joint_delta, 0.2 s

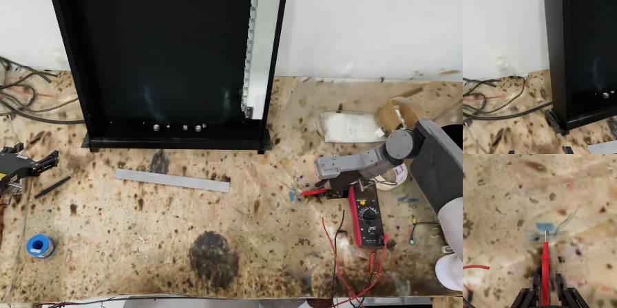R joints 63 56 -88 -59 19 -15 69, 429 -333 20, -6 41 -91, 99 14 0, 21. L joints 8 20 -21 -116 1 54 -42, 464 330 152, 77 -21 -60, -26 -97 0, 70. Camera 137 -17 860, 42 -9 -90, -3 -100 9

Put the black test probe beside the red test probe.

R501501501497500500500501
